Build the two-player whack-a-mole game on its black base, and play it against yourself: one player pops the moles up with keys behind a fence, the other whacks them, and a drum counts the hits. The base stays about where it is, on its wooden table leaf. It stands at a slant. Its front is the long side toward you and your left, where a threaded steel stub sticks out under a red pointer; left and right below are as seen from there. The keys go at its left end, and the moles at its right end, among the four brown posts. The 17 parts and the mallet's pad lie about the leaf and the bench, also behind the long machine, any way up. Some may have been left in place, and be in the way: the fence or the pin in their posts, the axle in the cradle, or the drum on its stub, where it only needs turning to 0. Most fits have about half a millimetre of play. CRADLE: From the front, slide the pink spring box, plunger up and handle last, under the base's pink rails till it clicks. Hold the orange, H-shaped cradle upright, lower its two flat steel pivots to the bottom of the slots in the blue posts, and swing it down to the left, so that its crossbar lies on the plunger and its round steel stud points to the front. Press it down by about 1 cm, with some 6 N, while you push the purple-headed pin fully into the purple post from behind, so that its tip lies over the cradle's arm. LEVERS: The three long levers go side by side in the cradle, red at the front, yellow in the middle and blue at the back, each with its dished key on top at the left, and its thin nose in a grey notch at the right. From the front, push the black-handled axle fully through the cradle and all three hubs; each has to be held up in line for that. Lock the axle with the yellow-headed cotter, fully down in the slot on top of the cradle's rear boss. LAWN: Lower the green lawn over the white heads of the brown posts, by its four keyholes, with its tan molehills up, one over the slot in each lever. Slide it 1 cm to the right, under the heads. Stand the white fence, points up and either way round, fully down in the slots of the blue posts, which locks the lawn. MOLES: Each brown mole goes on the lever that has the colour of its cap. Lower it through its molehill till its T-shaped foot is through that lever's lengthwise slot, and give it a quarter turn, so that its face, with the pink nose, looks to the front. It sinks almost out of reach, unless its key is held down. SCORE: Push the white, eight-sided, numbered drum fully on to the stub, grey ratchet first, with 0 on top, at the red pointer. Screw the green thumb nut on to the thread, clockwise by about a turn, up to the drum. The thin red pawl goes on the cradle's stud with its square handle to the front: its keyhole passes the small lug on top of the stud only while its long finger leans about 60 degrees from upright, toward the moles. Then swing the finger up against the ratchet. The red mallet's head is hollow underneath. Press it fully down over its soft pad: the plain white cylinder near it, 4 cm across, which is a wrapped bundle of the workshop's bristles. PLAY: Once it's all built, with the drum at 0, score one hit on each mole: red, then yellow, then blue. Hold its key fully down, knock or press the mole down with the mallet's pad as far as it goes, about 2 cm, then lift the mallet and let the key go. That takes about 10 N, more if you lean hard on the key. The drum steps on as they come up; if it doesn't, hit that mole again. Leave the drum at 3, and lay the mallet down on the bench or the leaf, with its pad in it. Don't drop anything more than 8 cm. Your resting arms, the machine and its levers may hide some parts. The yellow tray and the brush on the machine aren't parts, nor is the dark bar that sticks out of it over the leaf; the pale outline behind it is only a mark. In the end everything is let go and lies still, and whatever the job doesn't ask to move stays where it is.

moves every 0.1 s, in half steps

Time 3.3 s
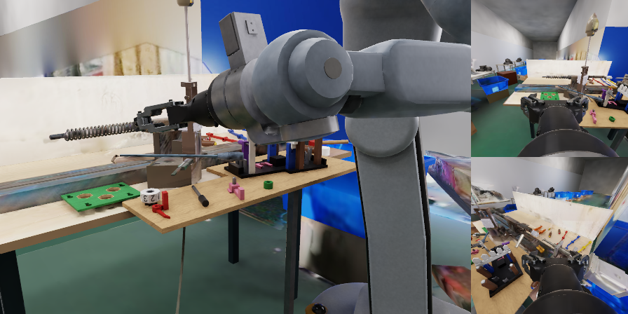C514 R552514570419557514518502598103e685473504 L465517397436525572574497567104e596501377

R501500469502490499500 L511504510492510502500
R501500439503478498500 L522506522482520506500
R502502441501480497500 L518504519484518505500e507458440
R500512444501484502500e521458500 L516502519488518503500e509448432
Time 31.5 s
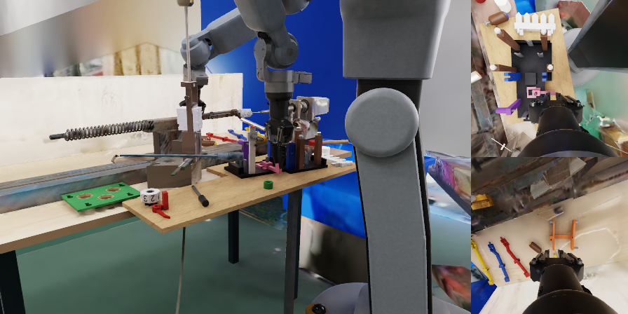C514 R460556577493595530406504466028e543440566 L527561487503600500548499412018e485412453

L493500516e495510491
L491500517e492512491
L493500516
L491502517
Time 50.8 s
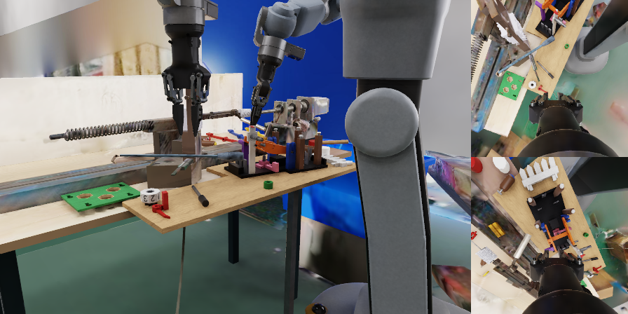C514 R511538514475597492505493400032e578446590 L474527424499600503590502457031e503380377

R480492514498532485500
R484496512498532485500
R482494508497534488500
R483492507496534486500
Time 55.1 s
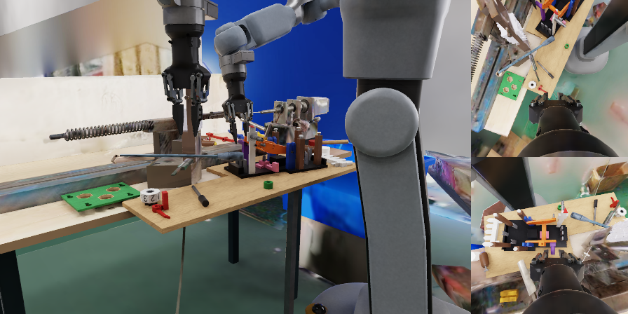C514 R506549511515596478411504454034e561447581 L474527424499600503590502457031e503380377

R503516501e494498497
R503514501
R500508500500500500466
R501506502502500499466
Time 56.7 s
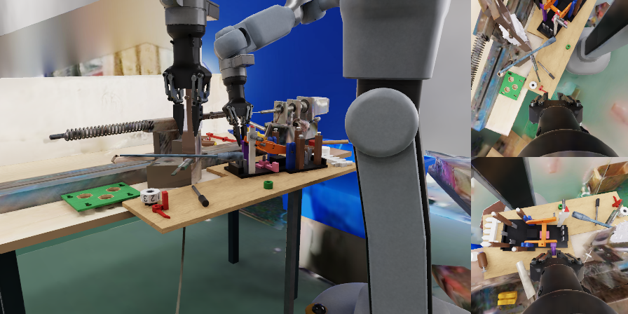C514 R506551511516596478412504454013e560447580 L475527427498600504591504458031e503380377

R494502513502500499490 L547508537505500497500
R493500516 L547504537505500497469
R489500518503502498490 L547500549508496498469
R489500520 L559500558510496497480
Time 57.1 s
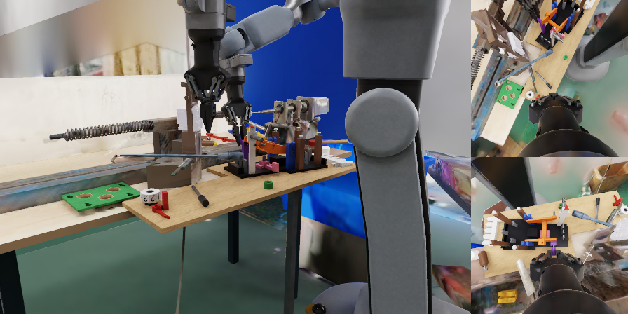C514 R506551512517596479412505454013e559447580 L484528436499600509592505460001e502382376

R493500516 L538500533e494494517
R494498510 L536496534503500498500e494486525
R495498507 L540492544506498499500
R496500509 L552488558509498499500
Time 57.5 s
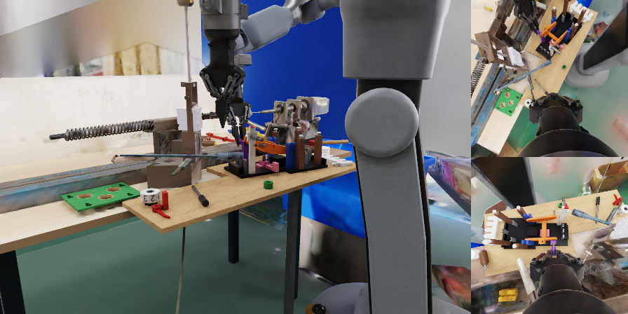C514 R505551513517596479412505454013e559447580 L490527443499599512592506462000e501382379

R496500509 L536494534e496486528
R495498507e495488499 L536498537505500497500e492482542
R495498507e495486499 L538498545505496497500
R497500506 L550498559508498498500
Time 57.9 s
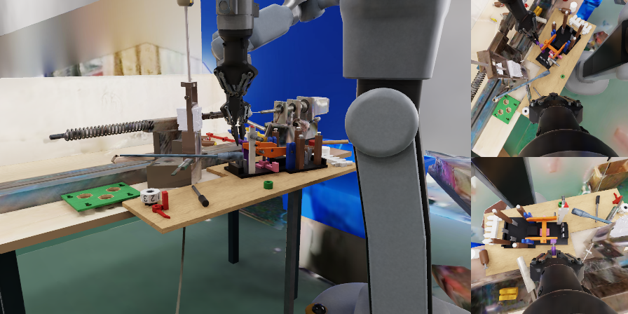C514 R505551513517596479411505454013e559445580 L498526454499598518594507466000e498380385

L534498534e490488543
L534504534503500498500e487484556
L533508548504496500500
L547510561506498499500
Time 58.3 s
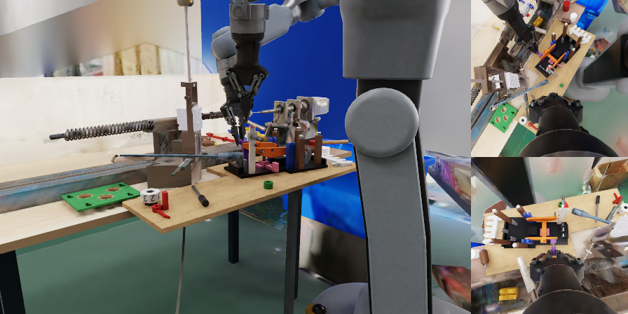C514 R505551514517596479411505454013e559445580 L504526463499598522594508468000e495380394

L532508535e486498552
L529512534503502498500e487496561
L530516547504498500500
L540520560506498499500
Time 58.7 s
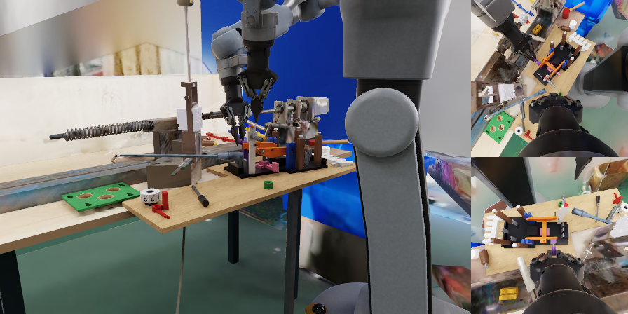C514 R505551514517596479411506454013e559445580 L509528471499597524595509469000e491382403

L526512536
L519516537503500498500e487512556
L522524554504496500500e482522573
L527530563504498500500
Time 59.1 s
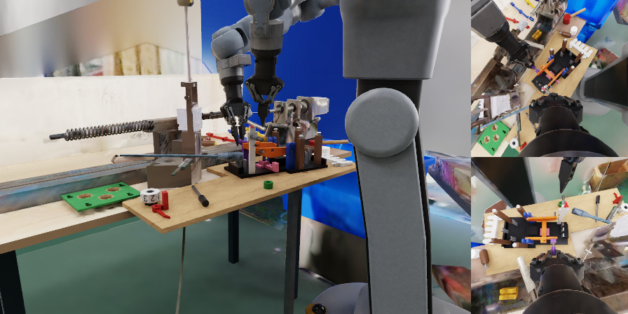C514 R505551514517596479411506454013e559445580 L515533482499596528595509471000e486387416

L519518537
L509522539503500498500
L511532554504498500500
L513540562506496499500
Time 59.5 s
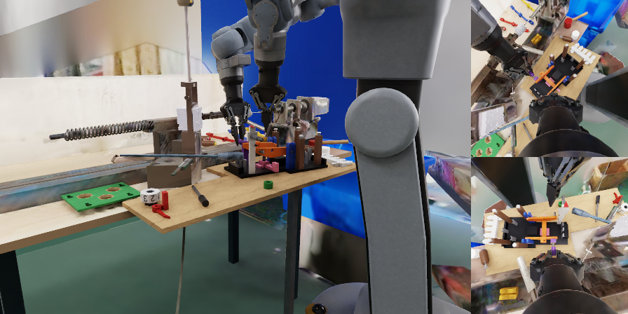C514 R505551514517596479411506454013e558445580 L518538491499595530596509473000e483394425

L509524539
L500524528
Re495492499 L498528532503500501500e484548509
Re495490499 L498530532e481554504
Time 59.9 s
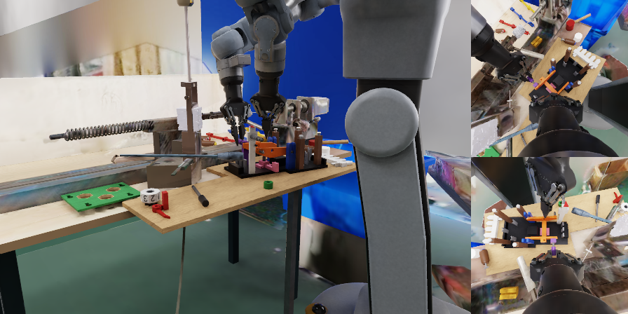C514 R505551514517596480411506454013e558444580 L518544497499595532596510473000e481402430

L498524524502498499500
L496516521
L497514515
L498514513502498499500e494524497
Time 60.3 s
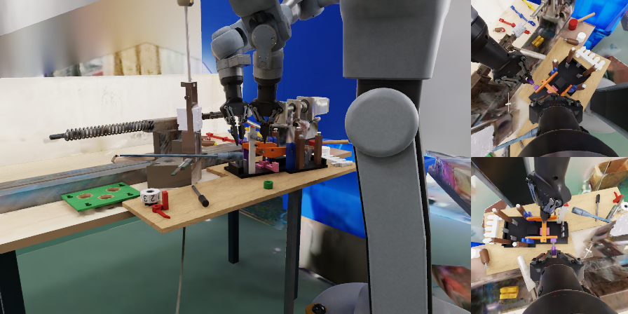C514 R505551514517597480411506454013e558444580 L517547501499594533596510474000e479408432

L499512510e492526493
L498512508
L497510511
L498512508
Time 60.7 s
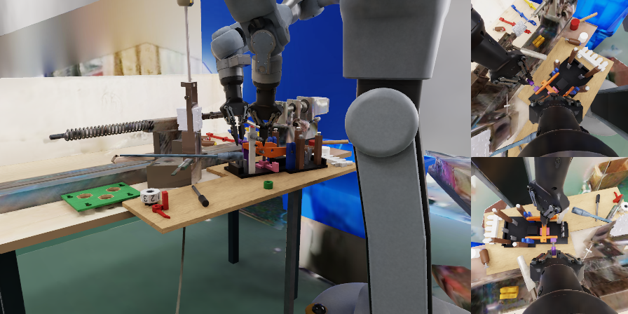C514 R505551514517597480411506454013e558444580 L516550502499594533596510475000e478411431

L500508507
L500504504e496512493
Le498510492
hold
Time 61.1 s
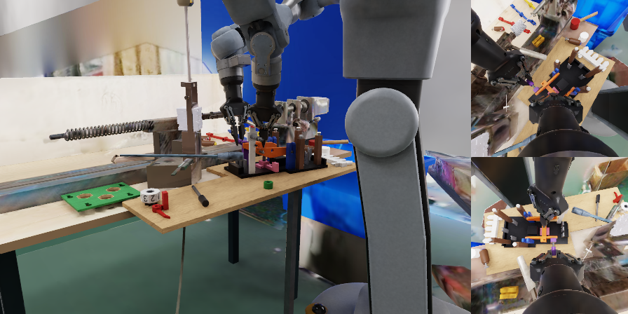C514 R505551514517597480411506454013e558444580 L517551503499594533596509475000e478413431

hold
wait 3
R500498500500500500507 L500512500503500501507
R499498498 L502524499
L504528495
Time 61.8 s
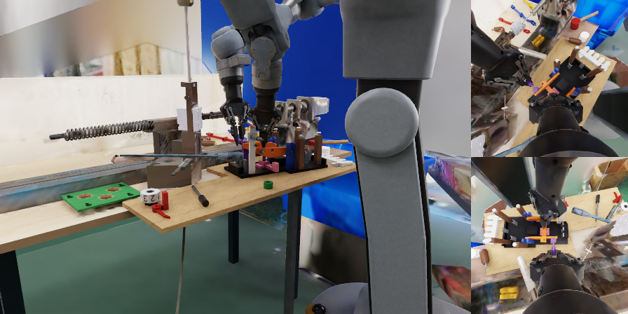C514 R505551514517596480411506454014e558444580 L517553503499594534596510475000e477416431

R501498497499498498500 L501522497
L500518500e495522496
L500520496e495524496
L500514496
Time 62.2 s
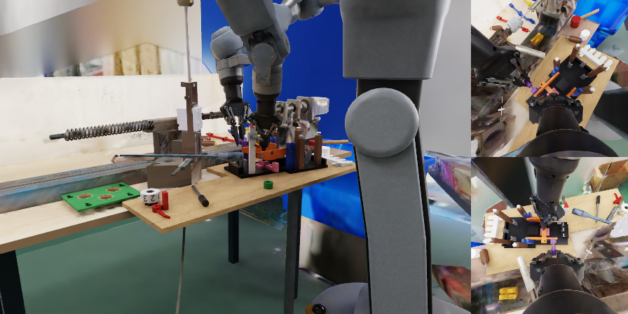C514 R505551514517596479412506454014e558444579 L517556504499594535596510475000e477419431

L500508496
R502498496 L497506495
R504498491 L497506495
R506498487 L497506495
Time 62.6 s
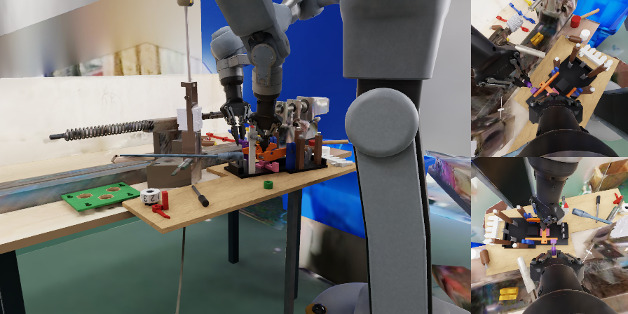C514 R505551513518596479412506454014e557444579 L517556504499594535596510475000e477420431

R508498486 L497506495
R509500483 L497506495
R509500483 L497506495
R506500490 L497504495
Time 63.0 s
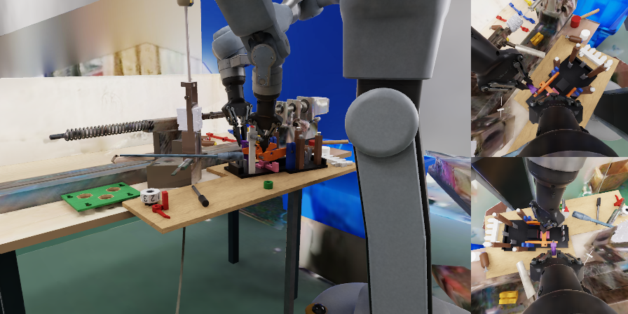C514 R507551511518596480411506454014e557444579 L517556504499594535596510475000e477420431

R501500495 L497504495
R501500495 L497504495
R501500495 L497504495
R501500495 L497504495
R502500496 L497504495
R502500496 L497504495
R502500496 L497504495
R502500496 L497504495
R502500496 L497504495
R502500496 L497504495
R502500496 L497506495
R502500496 L497504495
R502500496 L497504495
R502500496500500500490 L499500494498500501490
R502500496 L499494494
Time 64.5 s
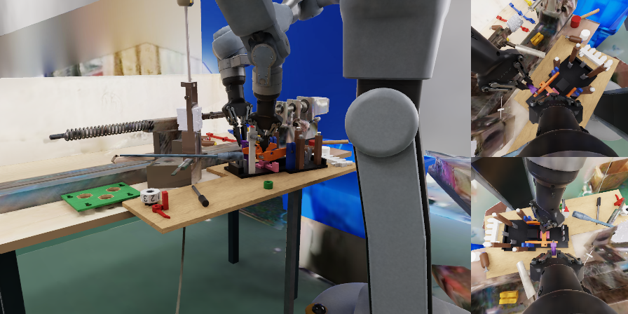C514 R507551511517596480411506454014e557444579 L517556504499594535596510475000e477419431

R502500496 L499490494
R502500496 L499490494
R502500496 L499476494
R502500496 L501462497
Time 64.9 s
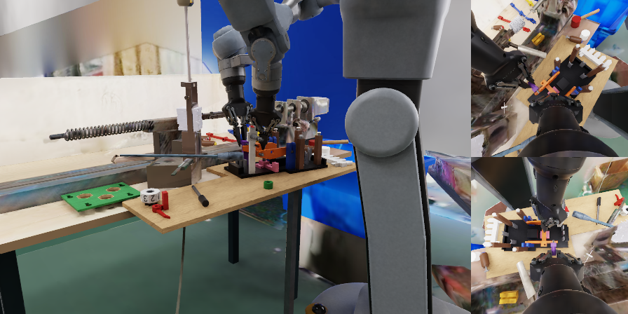C514 R507551511517596480411506454014e557444579 L516553503498594534596511475000e477416429

R502500496498500501515 L503454501
R502500496498500501515 L504454500
R501500497500500500512 L497444490509500499500
R497500506 L489434481517500502500
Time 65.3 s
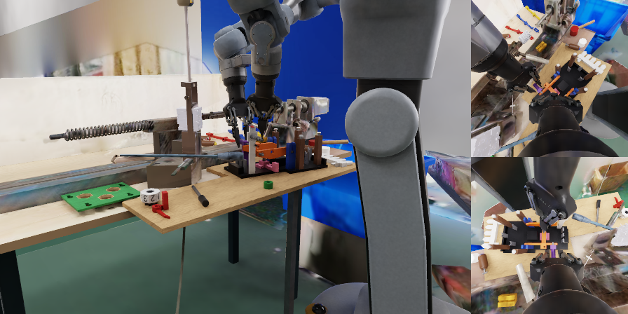C514 R507551509517596479412505453027e557444579 L515542502498592539596512476000e478409422

R498500508 L493454476512500500500e510458446
R499500510 L494460469512498497500e512464433
R497500511 L481452463517496497500
R496500509 L477448453519492496500
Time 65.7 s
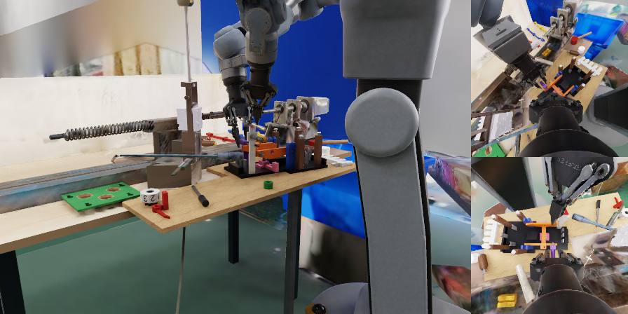C514 R507551509517596479412505453027e557444579 L511532496498587549597514480000e481402405

R499500510 L491468473512496497500
R499500510 L487476466510492494534
R497500511 L476470454514490492534
R496500509 L465466444516486491527
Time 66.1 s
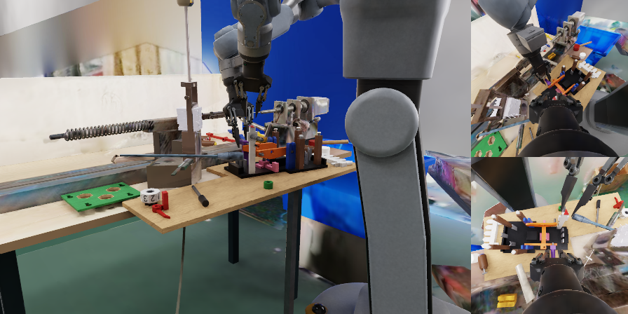C514 R507551509517596479412505453027e557444579 L506526488498582557598512487029e487401385

R499500510 L484480468509490495509
R499500510 L482486464506488494500e539512424
R497500511 L475484450507484489500e558520397
R496500509 L462486439509478488500
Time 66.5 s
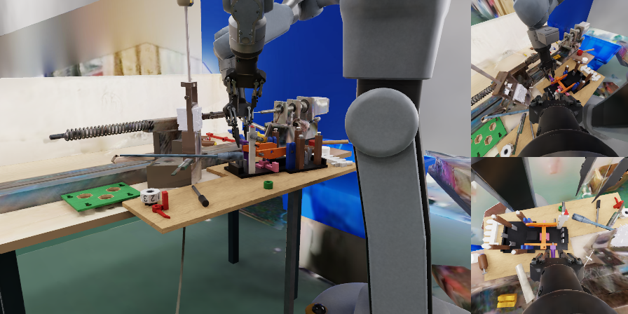C514 R507551509517596479412505453027e557444579 L501522479497579561600506498033e497403366

R497500511 L473490465506488494500
R495480515 L476498463502488496500
R492460518 L472500447503482494500
R489450520 L466504434502476492500
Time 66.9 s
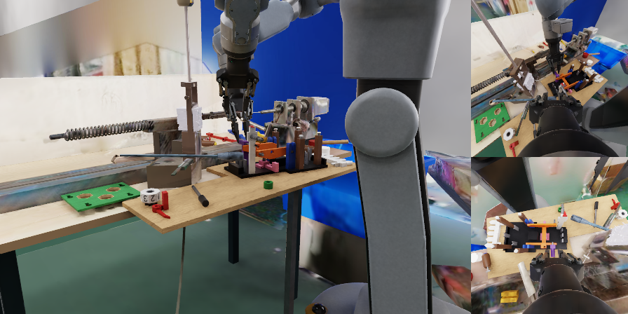C514 R507546510517596479412506453027e558442580 L495522469493577563600501509033e508406353

R492452530504498502500 L469510435502478496500e564510447
R496452537506498503500 L473516434502480499500e544480477
R495452540506498503500 L477518437501480497500
R493452548507496505500 L478524434501482502500
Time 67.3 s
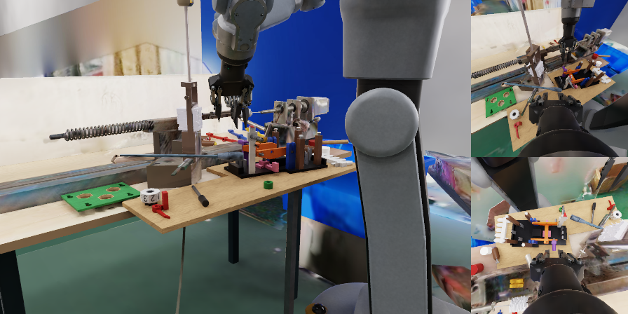C514 R506537515516597482413505451027e560436582 L490525456485576563597500523033e516403348

R491452561508494507500 L482532434503486505500
R488450567510494508500 L487538431502486503500
R491470544507498505500 L489524458501490502500
R490474547507498505500e511464507 L491528461505492504500
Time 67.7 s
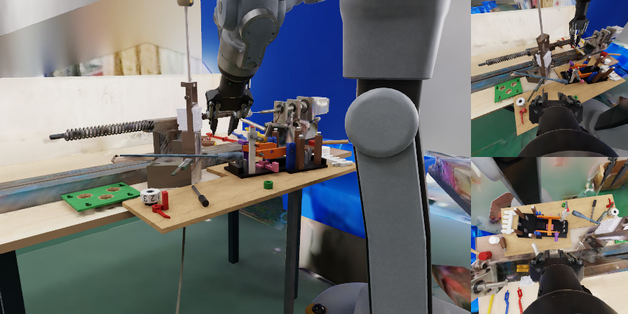C514 R505530524512598487415504448027e565430585 L487531446478574563595502531033e516401349

R490470562507496505500e517458509 L488538456510492506500
R483462575508496507500 L492554438509490504500
R491480552506500503500 L490534459505494504500
R492482553509500504500 L493540465506496503500
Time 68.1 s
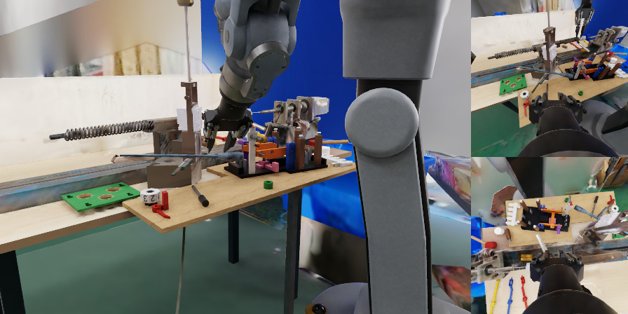C514 R502524533509599491416503445027e568424587 L485538437472569567594503535033e516407346

R491478568510496506500e520468507 L487548466515496505500
R487472581510496506500e527464510 L487566450515494503500
R490482554506500503500 L489540465508498502500
R492488558507500505500 L489538474506500503500
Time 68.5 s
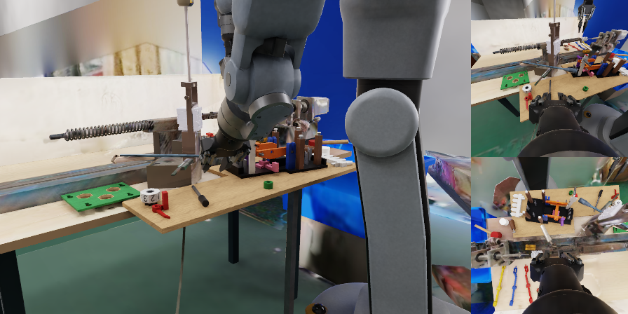C514 R501521544506600496418502443027e571419588 L483547431470561573593502537033e519419342

R495490575510496506500 L487544482515500505500
R494486585510496506500 L487558473515498503500
R493494583508496507500 L486548476511500503500
R495500586510496508500e531486510 L484536484509500504500
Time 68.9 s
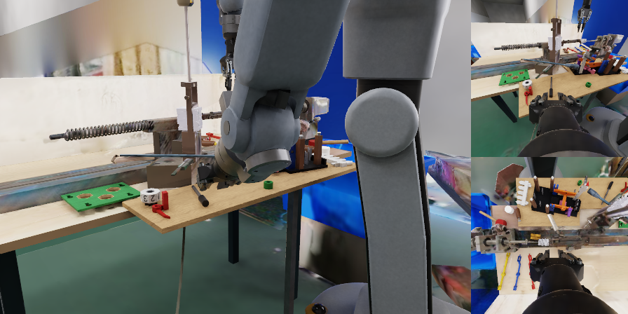C514 R499519558501600502421502438027e576418590 L482556428469553579593500537033e523433339

R500504588510498506500e531490510 L485530490508500502500
R499508586510496506500 L489518493
R500516583508496507500 L491504496
R506522582508498507500 L496496500
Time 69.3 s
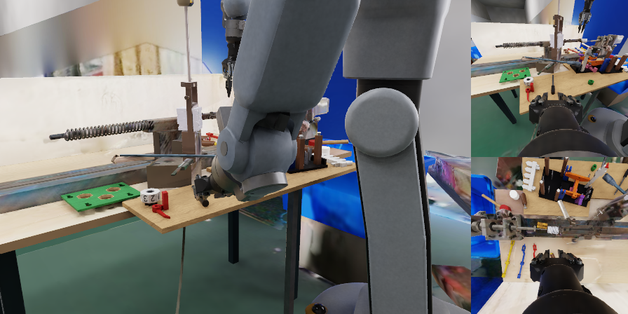C514 R499522573496600508424502435027e581418592 L481560427469551580593500537033e525439338

R505530580510498506500 L499496503
R504534579509498504500
R505536576507498505500
R504538579507498505500e521528508
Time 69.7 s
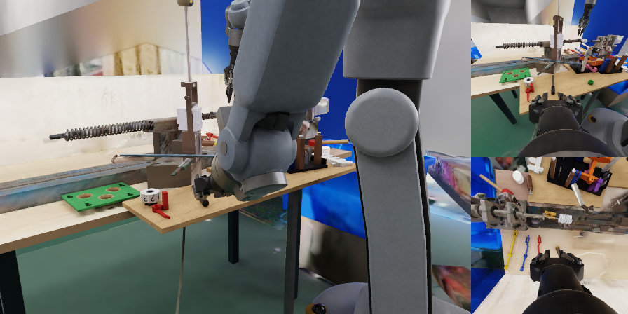C514 R498529586491599513427502432027e585421594 L481560427469551580593500537033e525439338

R502542575507498505500
R499542570507498505500
R496542572506498503500
R496546572506498503500
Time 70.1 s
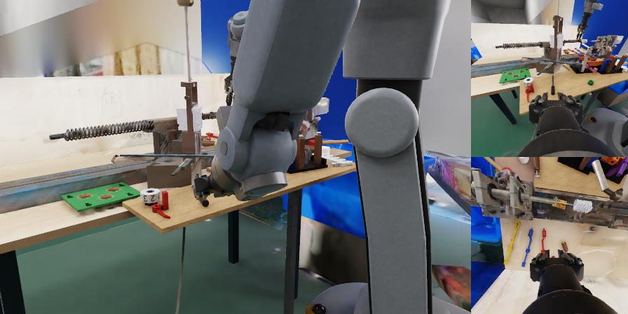C514 R497537599486598516429502429027e586427594 L481559427469551580593500537033e525439338

R494548573508500502500
R489548564508500502500
R484548565508498502500
R486548564506498503500
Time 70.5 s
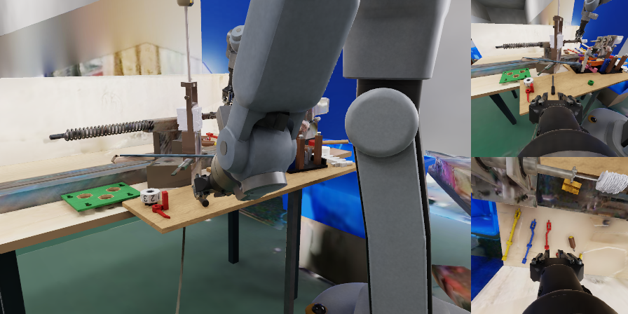C514 R493547609483597519431502427027e582431593 L481559427469551580593500537033e525439338

R495528547
R496526541504502500500
R487528538505500501500
R490530538
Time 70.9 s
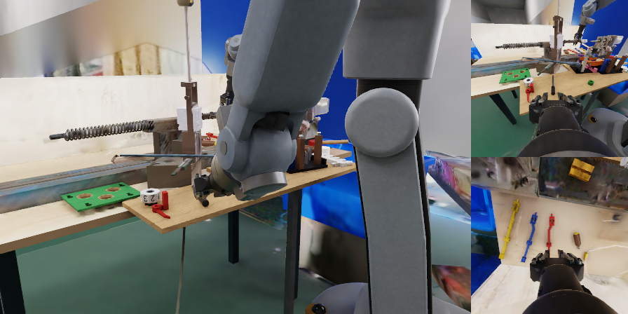C514 R490553614481596521432503427027e579435592 L481559427469551580593500537033e526439338

R496524537e476504491
R496514533504500500500e480496493 Le510506497
R497510530 Le510506497
R495508526 L503504498
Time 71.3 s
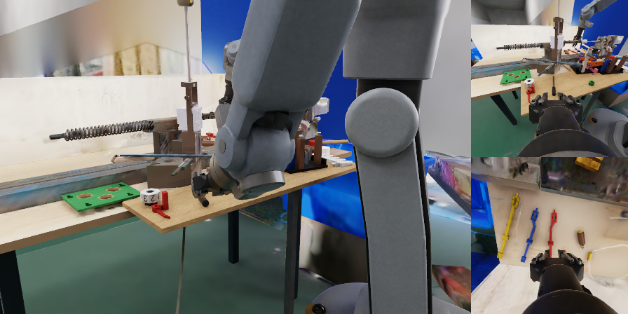C514 R488557618481596522432503426027e575436590 L480559427468550580593500537033e526439337

R497510523 L504504500
R501510522
R500508523503500501500 L502504499
R500510523
